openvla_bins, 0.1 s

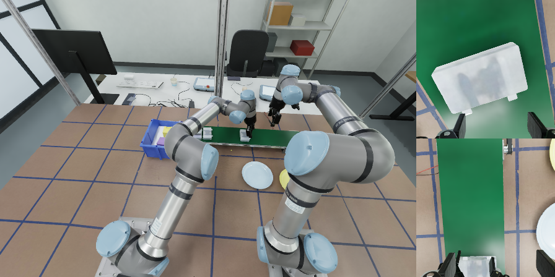R 368 -102 998, -2 66 75, -8 75 -65, 87. L 290 -37 1135, 26 63 73, 36 -76 54, 72. Camera 936, 2 -66 -75

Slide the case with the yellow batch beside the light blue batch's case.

128 128 128 128 128 128 255 129 129 129 124 119 121 211
